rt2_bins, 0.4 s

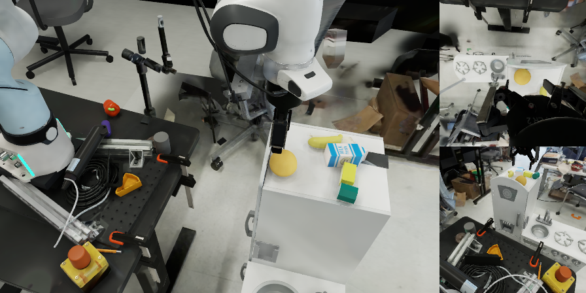R 606 124 215, 2 2 -100, -12 99 2, 90. Camera 665 -429 744, -24 66 -72, 94 34 0

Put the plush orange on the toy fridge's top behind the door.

0 130 128 123 127 129 127 1
